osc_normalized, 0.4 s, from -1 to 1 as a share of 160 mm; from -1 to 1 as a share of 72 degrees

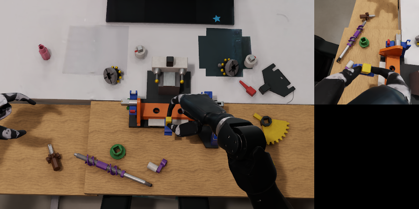R 439 -5 148, -22 68 -70, 97 21 -10, 13, tips 10 95 161, 10 134 175, -5 101 117, -19 108 113, -38 117 111. L 400 315 183, -6 -82 -57, 98 -17 13, 59, tips 9 93 160, 11 171 162, 26 113 111, 34 109 111, 57 108 108. Camera 119 -9 1117, 35 3 -94, 10 -100 0

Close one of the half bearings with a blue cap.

[0.284, 0.450, -0.104, -0.011, 0.167, 0.002, 1.00, 0.000, 0.000, 0.000, 0.000, 0.000, 0.000, 0.000, 0.000, 0.000, 0.000, 0.000, 0.000, 0.000, 0.000, 0.000, 0.000, 0.000, 0.000, 0.000, 0.000, 0.000, -1.00, 0.000, 0.000, 0.000, 0.000, 0.000, 0.000, 0.000, 0.000, 0.000, 0.000, 0.000, 0.000, 0.000, 0.000, 0.000]
